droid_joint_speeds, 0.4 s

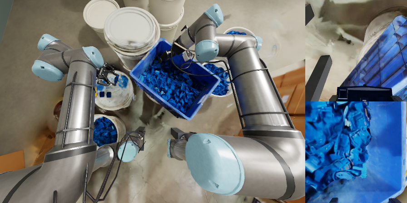R joints 87 -72 84 -97 -57 -40, 609 14 770, -4 55 -83, -56 68 48, 64. L joints 104 -79 92 -82 -122 118, 463 330 756, -18 -59 -79, 98 -17 -9, 65. Camera 248 74 1308, 13 1 -99, 2 -100 -1

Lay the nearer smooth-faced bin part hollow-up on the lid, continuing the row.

[0.31, 0.54, -0.68, 0.02, -0.79, -0.53, 0.26, 0.00, -0.13, 0.45, -0.74, 0.81, -0.30, 0.71]
